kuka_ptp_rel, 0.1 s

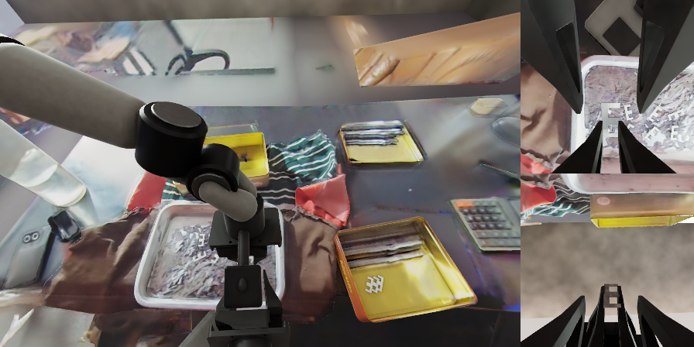R joints -67 37 -126 -118 -133 31 -49, 306 56 210, 65 66 -38, -71 71 1, 43. L joints -67 61 -84 -124 -6 5 -63, 328 79 212, -21 -21 -95, -70 71 0, 12. Torso joints 720. Base. Camera 280 -4 590, 42 41 -81, 67 -74 -3

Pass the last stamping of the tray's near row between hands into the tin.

R: GRIP(40.9)
L: PTP_REL {A1 -0.13, A2 0.00, A3 -0.16, A4 -0.39, A5 0.03, A6 0.43, A7 0.00}
L: GRIP(9.2)
